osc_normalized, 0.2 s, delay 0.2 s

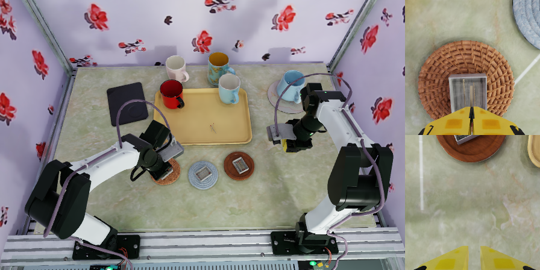R 282 -271 120, -2 26 -96, 100 9 0, 9. L 243 140 48, 17 -20 -97, -77 -64 -1, 1. Camera -158 16 955, 51 -1 -86, -2 -100 0

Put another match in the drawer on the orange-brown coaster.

[0.000, 0.000, 0.000, 0.000, 0.000, 0.000, 0.81, 0.001, -0.001, -0.002, 0.000, 0.000, 0.000, 1.00]
